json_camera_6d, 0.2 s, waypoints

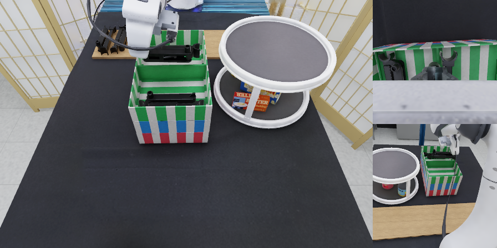R -103 -194 563, -16 58 80, 4 -80 59, 3. Camera 566, 0 -59 -81
{"arm": {"position": [-0.103, -0.194, 0.563], "rotation": [-0.986, -0.127, -0.108, 0.038, -0.805, 0.593], "gripper": 0.003}}

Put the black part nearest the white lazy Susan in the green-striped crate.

{"arm": {"position": [-0.092, -0.157, 0.535], "rotation": [-0.985, -0.086, -0.148, -0.018, -0.808, 0.588], "gripper": 0.000}}
